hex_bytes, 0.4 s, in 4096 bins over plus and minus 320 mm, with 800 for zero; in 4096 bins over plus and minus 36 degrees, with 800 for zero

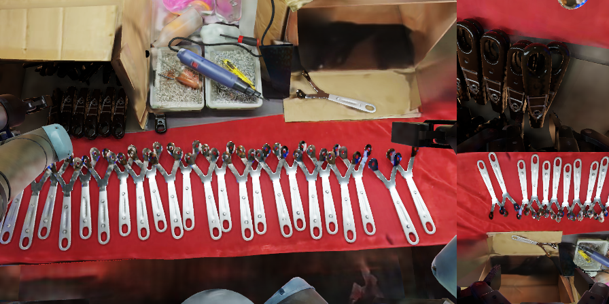R 290 475 219, 2 88 47, -100 1 1, 88. L -479 833 461, 19 79 59, -94 31 -11, 33. Camera 892, 0 93 36, 100 0 0

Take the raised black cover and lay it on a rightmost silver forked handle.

8008008008008008000007EB8028148077F37F69DB
